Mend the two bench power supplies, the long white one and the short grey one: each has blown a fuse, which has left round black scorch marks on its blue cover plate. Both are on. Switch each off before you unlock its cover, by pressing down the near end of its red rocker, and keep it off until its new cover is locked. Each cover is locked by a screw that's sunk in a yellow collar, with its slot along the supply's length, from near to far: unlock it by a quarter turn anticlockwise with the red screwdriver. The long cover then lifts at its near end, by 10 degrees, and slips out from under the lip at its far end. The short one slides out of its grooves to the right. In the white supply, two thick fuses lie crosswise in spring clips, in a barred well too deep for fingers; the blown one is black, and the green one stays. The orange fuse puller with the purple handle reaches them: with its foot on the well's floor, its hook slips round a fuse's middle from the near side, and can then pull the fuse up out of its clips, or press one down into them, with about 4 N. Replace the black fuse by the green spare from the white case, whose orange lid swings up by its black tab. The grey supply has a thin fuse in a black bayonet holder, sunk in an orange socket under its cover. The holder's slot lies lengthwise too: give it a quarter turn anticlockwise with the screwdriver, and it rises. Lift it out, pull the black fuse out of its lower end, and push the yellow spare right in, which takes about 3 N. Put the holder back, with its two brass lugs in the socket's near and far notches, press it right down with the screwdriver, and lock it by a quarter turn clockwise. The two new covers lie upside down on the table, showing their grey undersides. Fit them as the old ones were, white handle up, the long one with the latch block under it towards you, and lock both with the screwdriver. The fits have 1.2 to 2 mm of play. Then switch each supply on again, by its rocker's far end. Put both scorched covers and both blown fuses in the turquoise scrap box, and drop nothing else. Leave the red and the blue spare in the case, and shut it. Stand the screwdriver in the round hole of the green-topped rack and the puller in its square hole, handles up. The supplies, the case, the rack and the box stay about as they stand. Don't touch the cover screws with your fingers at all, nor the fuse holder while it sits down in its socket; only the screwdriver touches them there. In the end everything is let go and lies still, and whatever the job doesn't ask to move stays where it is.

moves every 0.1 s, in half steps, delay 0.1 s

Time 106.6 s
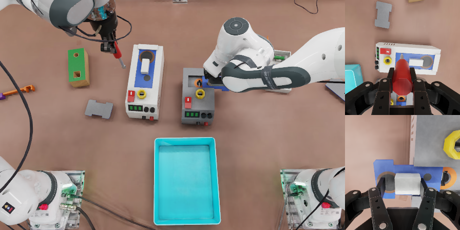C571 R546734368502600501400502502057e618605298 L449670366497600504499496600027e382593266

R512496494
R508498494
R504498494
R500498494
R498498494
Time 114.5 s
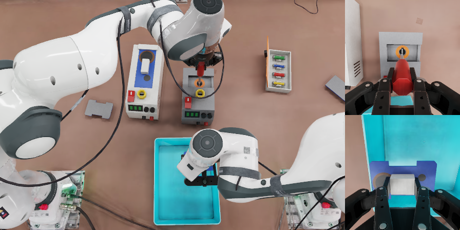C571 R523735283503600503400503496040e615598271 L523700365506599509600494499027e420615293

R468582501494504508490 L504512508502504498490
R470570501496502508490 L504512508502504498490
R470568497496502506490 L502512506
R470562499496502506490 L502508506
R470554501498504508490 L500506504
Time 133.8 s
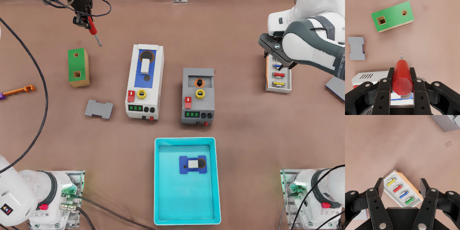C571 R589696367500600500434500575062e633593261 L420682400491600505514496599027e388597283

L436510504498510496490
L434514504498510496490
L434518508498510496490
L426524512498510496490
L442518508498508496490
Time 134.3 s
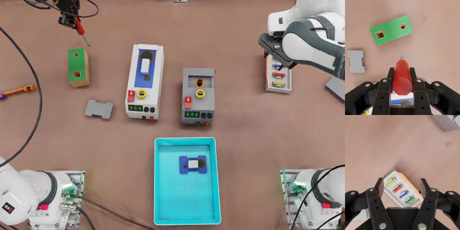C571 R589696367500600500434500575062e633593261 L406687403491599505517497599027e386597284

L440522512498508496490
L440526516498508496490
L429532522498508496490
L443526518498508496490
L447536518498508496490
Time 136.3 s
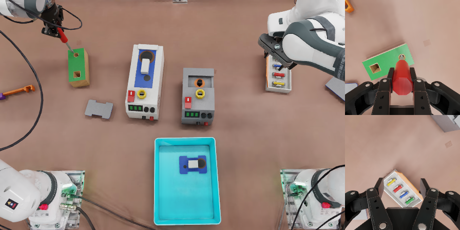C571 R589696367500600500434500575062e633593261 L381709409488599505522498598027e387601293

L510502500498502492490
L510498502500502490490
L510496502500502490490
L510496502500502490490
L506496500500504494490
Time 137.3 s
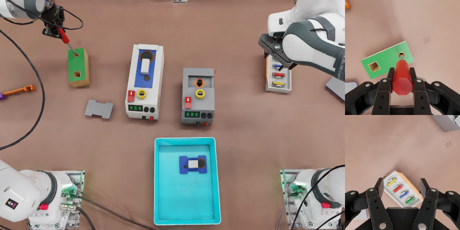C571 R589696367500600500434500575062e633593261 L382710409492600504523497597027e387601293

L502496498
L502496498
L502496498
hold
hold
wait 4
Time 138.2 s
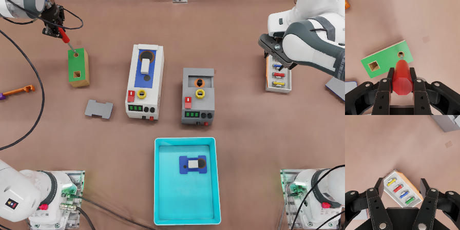C571 R589696367500600500434500575062e633593261 L382709409492600505523497597027e386601293

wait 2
L498502498500500504490
L498502498
L498502498
L496506498
L494508498
L494512498
L496512500
L496514502
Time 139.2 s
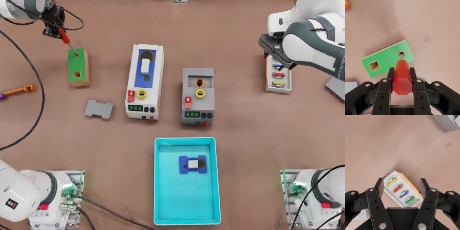C571 R589696367500600500434500575062e633593261 L382710409492600504523498597027e386601293

L496514504
L496512506
L496510508
L496508508
L496508510
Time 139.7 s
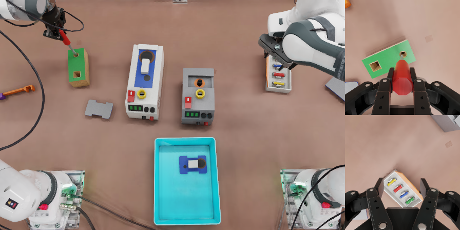C571 R589696367500600500434500575062e633593261 L382711408492600504524498597027e386601293

L496508508
L498506506
L498506506
L500504504
L500502504
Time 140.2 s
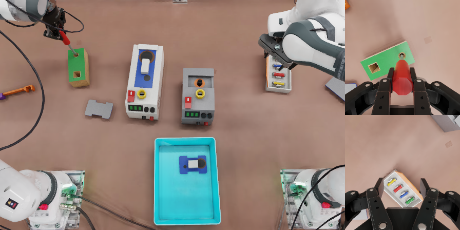C571 R589696367500600500434500575062e633593261 L382712409491599505523497597027e387601293

hold
hold
L500496502
L500496504
L500496504
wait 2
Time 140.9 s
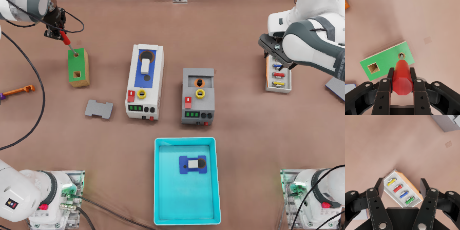C571 R589696367500600500434500575062e633593261 L382712409491599505523497597027e387602294

hold
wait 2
L498508498
L498514498
L500518500
L500520500
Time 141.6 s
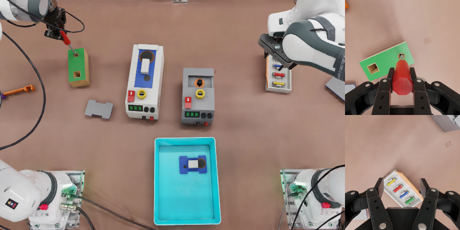C571 R589696367500600500434500575062e633593261 L382713409490599505523498597027e387602294

L500520500
L500518502
L500518500
L502514500
L502510500
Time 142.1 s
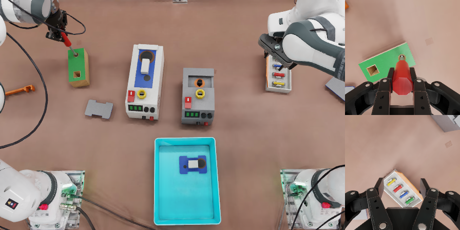C571 R589696367500600500434500575062e633593261 L382716409489599504524499597027e388603296

L502506498
L502504498
L502504498
L502504498
L502504498
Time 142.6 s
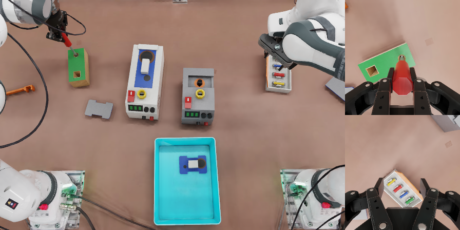C571 R589696367500600500434500575062e633593261 L381716410489599504524498597027e388603296

L502502496
L502500496
L502498496
L502496496
L502496496
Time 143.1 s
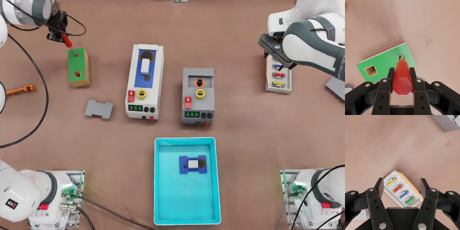C571 R589696367500600500434500575062e633593261 L382717410490599505523497597027e388603296

L502496496
L502496496
L502496496
L502496496
L502496496
L502498496
L502498496
hold
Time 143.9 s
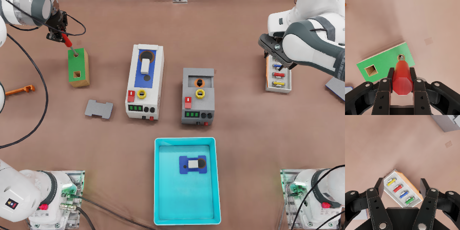C571 R589696367500600500434500575062e633593261 L382716409490599505523497597027e388603296

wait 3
L500506498
L500510496502500498490
L500520494504500498490
L498528492508500498490
L498532492512500496490
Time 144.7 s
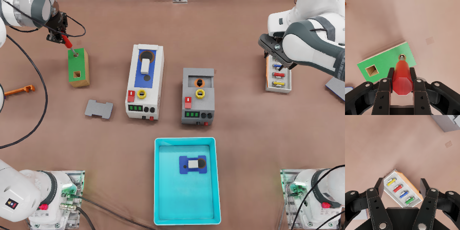C571 R589696367500600500434500575062e633593261 L382718408491599506523496597027e388602295

L498532490512500496490
L498522492510500498490
L498516492510500498490
L500512494510500498490
L500510494510500498490
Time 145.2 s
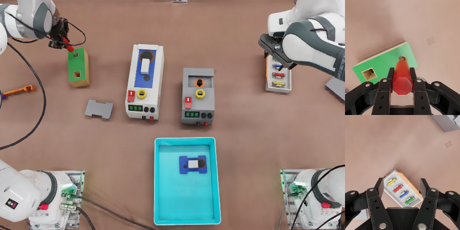C571 R589696367500600500434500575062e633593261 L381723407492599512523490597027e387602294

L500510492510500498490
L498510492512500496490
L498506494510500498490
L500506494508500498490
L500504496506500498490
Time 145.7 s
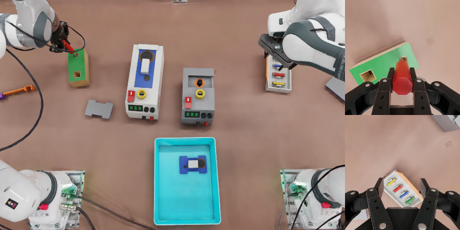C571 R589696367500600500434500575062e633593261 L381726405494598517523485596027e386601292

L500502498
hold
hold
hold
L500502498502500500526
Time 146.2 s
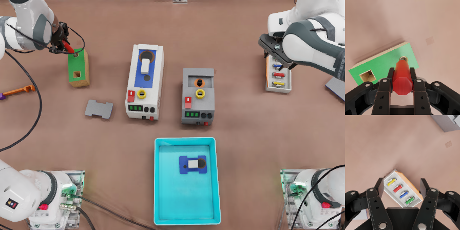C571 R589696367500600500434500575062e633593261 L381726405494598518523484596027e386600292

L500502500502500500526
L500500500502500500526
L502500500502500500519
L502498502500500500505
hold
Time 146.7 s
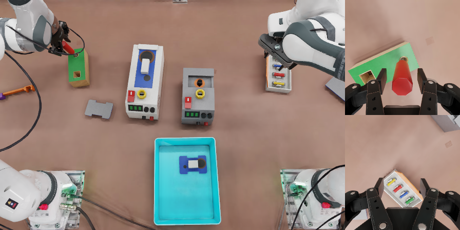C571 R589696367500600500434500575062e633593261 L381726405494598519523483596053e385600291

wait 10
L498486498
L500470494
L508442486
L517416478
L541424471498496500505
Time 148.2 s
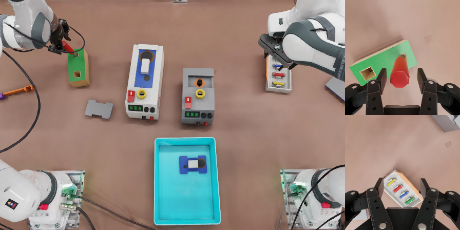C571 R589696367500600500434500575062e633593261 L383721405495598518524483596053e385599289

L561444468498494502505
L577468468496494502505
L555490478498494504500
L557502482496494504505
L557504484496494506505
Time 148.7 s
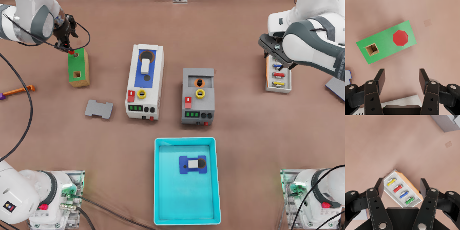C571 R589696367500600500434500575062e633593261 L397713400498599516521485597058e383597282

L569504482496494506505
L556502490498494506500
L560502492498494506505
L562502492496494506505
L570504490496492506505
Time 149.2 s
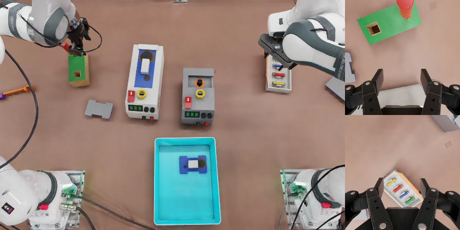C571 R589696367500600500434500575062e633593261 L411713395499599512519488598067e386597282

L554506498498492506500
L560510498498492504505
L564512498496492504505
L576514496494492504505
L564514502496492504500
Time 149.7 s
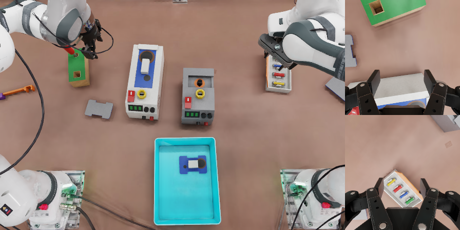C571 R589696367500600500434500575062e633593261 L424711391499600509517491598073e388597282

L570516502496492504500
L574516500496490502500
L584516496494490502500
L568514500496492502500
L570516502496492502509
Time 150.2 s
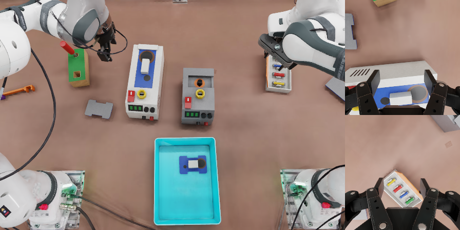C571 R589696367500600500434500575062e633593261 L439711388499600506514494599073e393599284

L574516500494490502509
L584516498494490502509
L568516502496490502500
L572520502496492502500
L576522500496490502500
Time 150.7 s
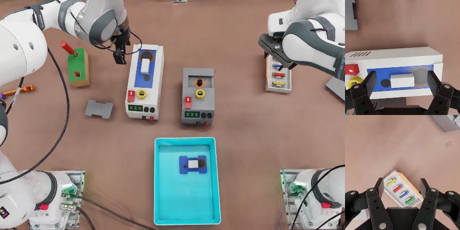C571 R589696367500600500434500575062e633593261 L453711385500600503512497599082e398601286

L580524500494490502500
L564522504496490502500
L548536507498492502506
L532548511498492502506
L522554511498494502506
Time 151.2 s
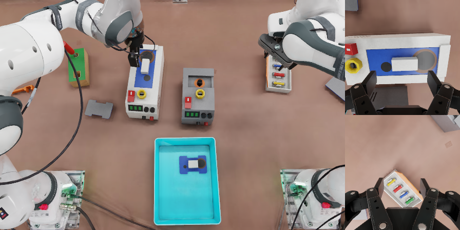C571 R589696367500600500434500575062e633593261 L464714383501600500510500600087e403603288

L518552513500494502500
L518546517502494502500
L515540518502494500500
L513538518504494500500
L509536518504494500500
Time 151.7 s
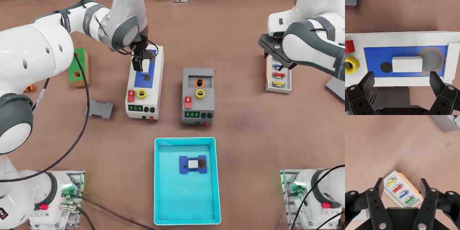C571 R589696367500600500434500575062e633593261 L466719382500600498509502600088e406605290

L507538518504494500500
L506538516504494500500
L506534516504494500500
L504528514504494500500
L504522512504494500500
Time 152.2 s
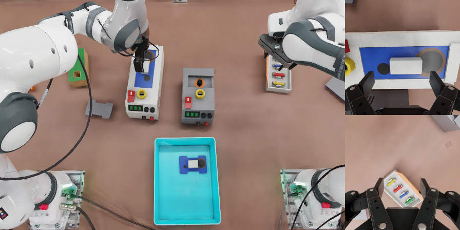C571 R589696367500600500434500575062e633593261 L466722383500600499509501600088e407606291

L504520512
L504520512
L504520512
L502518510
L500514506
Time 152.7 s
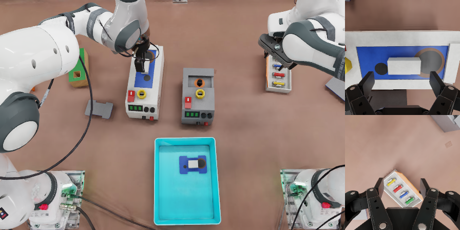C571 R589696367500600500434500575062e633593261 L467724384500600500507500600088e408607292

L500508504
hold
L498496502
L498494502
L498494502
L498494502
L498494500
L498496500
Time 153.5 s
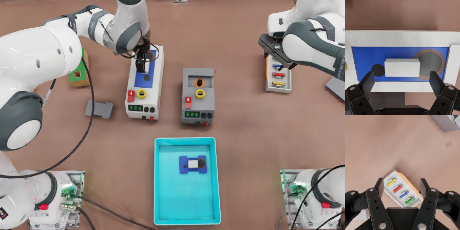C571 R589696367500600500434500575062e633593261 L467725385500600500506500600088e409608293

L498496498
L498496498
L498498498
L496498498
L496498498
L496498498
L496498498
L496498498
L496498498
L496508498
L496520496
L498528496
L498534498
L500534500
L502536506
L502538508
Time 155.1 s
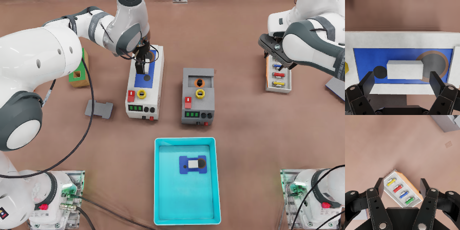C571 R589696367500600500434500575062e633593261 L466727383500600499506501600088e409608293

L504534510
L504532510
L506530510
L506528508
L506528508
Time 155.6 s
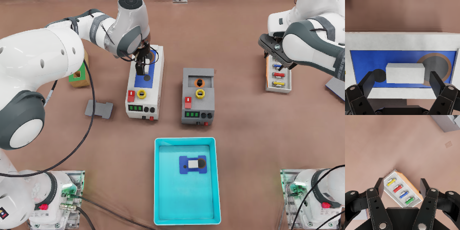C571 R589696367500600500434500575062e633593261 L466730383499600499506501600088e409608293

L506526508
L506524508
L506520508
L506520508
L504518506
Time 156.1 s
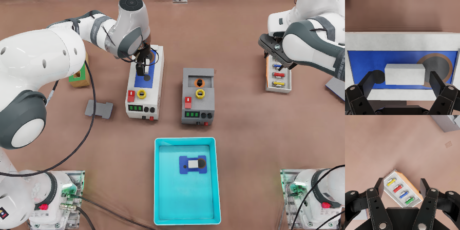C571 R589696367500600500434500575062e633593261 L466731384499600500506500600088e410609294

L504512504
L504506502498502500460
L504500500498502498460
L504496500498500498460
L504494500498500498460
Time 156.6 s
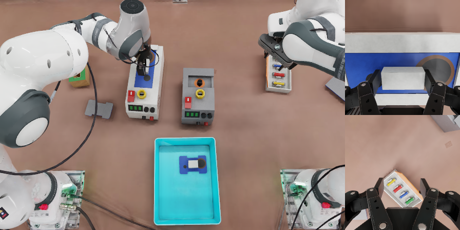C571 R589696367500600500434500575062e633593261 L466733384499600500507500600065e411610295

L504496500498500498460
L504496500498500500460
L502496500500500500460
L502496500
L502496500
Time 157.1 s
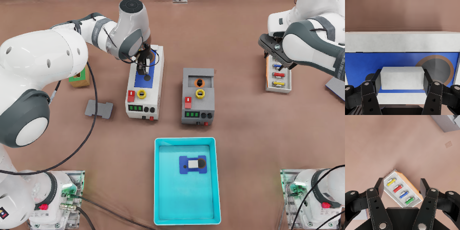C571 R589696367500600500434500575062e633593261 L467733385500600500507500600065e411610295

L502496500
L502496500
L502496500
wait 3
L502496500498500500490
L502494500494500500490
L502492502490500502490
L502490502486500502490
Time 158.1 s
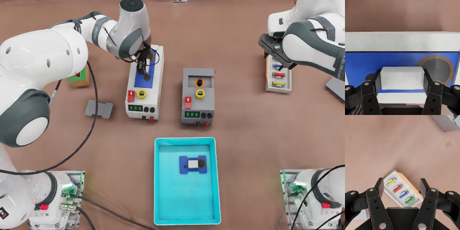C571 R589696367500600500434500575062e633593261 L467732384499600498507502600065e411610295

L502488502484500500490
L502486502482500499490
L500486502482500499490
L500486502482500499490
L500488502484502500490
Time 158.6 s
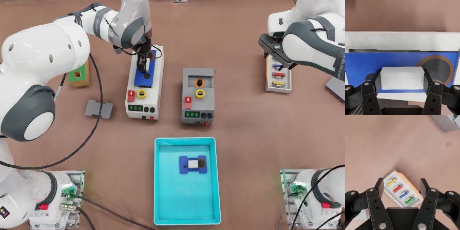C571 R589696367500600500434500575062e633593261 L467730384498599488506512599065e412613298

L500490504488502500490
L500494504492502500490
L500496500
L500498496
L500496490
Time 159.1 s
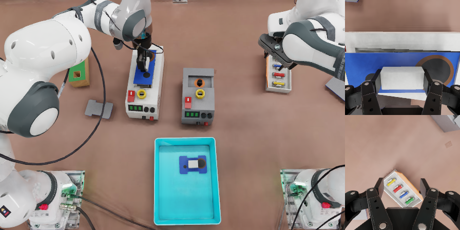C571 R589696367500600500434500575062e633593261 L467729384498599483507517598065e413615300

L498496486496500498490
L499494480
L499488478
L499482476494500498490
L499474476494500498490
L499468478494500498490
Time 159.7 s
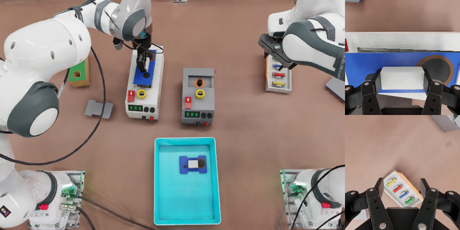C571 R589696367500600500434500575062e633593261 L467728383497598481507519598065e412614300

L499448480498502498490
L499430480502502496490
L505436464504518496490
L508448446506532496490
L508472432506544496490
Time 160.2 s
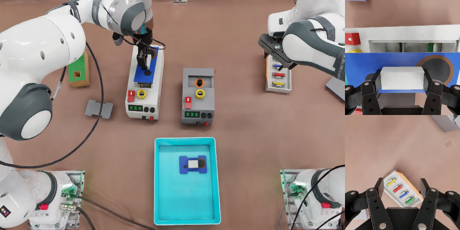C571 R589696367500600500434500575062e633593261 L470719381500598482512518598065e410611298

L504492424508552498490
L502504426508554498490
L502508430510554498490
L500508432510554496490
L500506434510556496490
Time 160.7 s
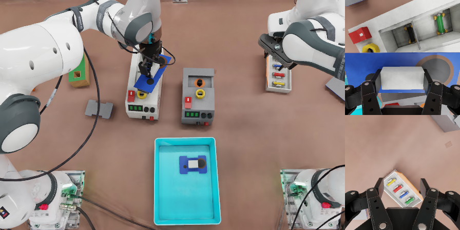C571 R589696367500600500434500575062e633593261 L477716369499599483542515589065e409607291

L500504434510556496490
L500504434512556496490
L500504434512556496490
L498504432512556496490
L496504434510554498490
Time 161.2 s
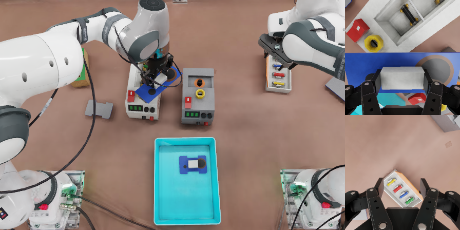C571 R589696367500600500434500575062e633593261 L484716356499599487574510567065e407604286

L492502442510548498490
L487502452510540498490
L481504469510528500490
L477504477510522500490
L477506479510520500490
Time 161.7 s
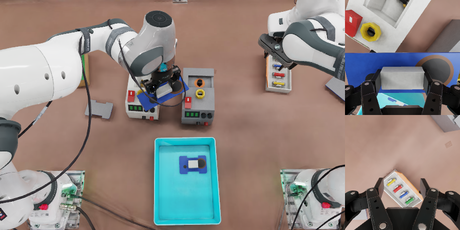C571 R589696367500600500434500575062e633593261 L487716347499599489587507549065e405602282

L479506479508520500490
L481506479508520500490
L481504479508518502490
L481504481510518500490
L481504481510518500490
